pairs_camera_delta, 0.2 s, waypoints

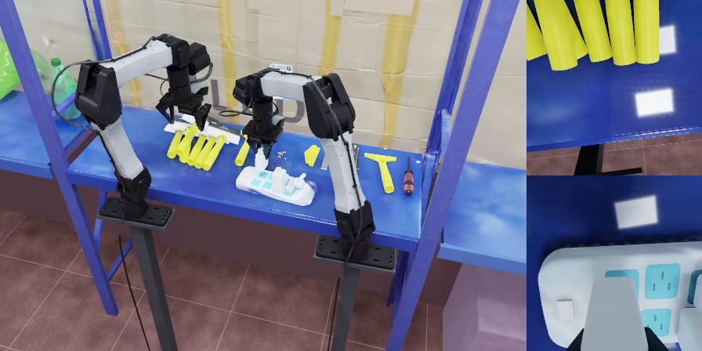R -2 -65 1436, 0 75 66, 92 26 -29, 26. L -223 -154 1414, 2 71 70, 92 26 -29, 98. Camera 979, 0 -76 -65

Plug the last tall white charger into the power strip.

R: position x=+10 y=+4 z=-4 rotation rx=-1.6 ry=+0.9 rz=-1.1 grip=-15 | L: position x=+0 y=+0 z=+0 rotation rx=-0.1 ry=+0.0 rz=+0.1 grip=+1
